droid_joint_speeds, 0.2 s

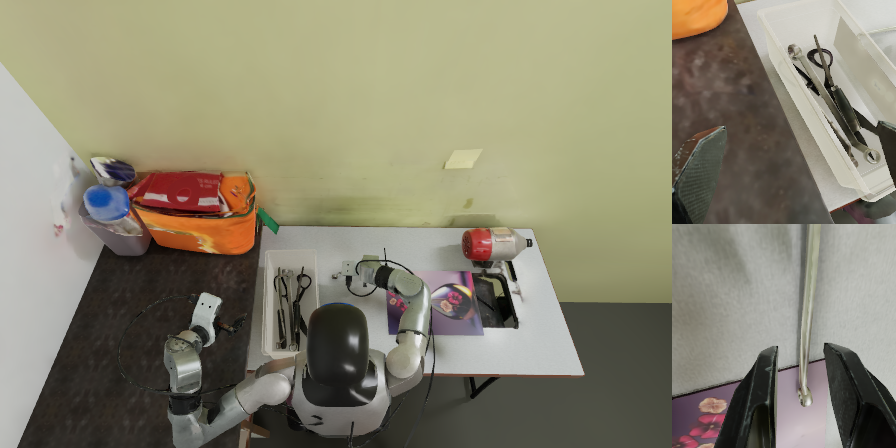R joints -91 -32 96 18 40 56 33, 358 -111 52, 26 -11 -96, 96 -11 27, 23. L joints 48 65 103 -34 -70 78 -54, 161 280 255, 73 -33 -60, -37 -93 5, 82. Camera -152 21 1124, 56 -1 -83, 0 -100 1

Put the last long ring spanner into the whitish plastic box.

[-0.06, 0.14, 0.05, 0.22, -0.02, -0.07, 0.20, 0.71, 0.00, 0.00, 0.00, 0.00, 0.00, 0.00, 0.00, 0.00]
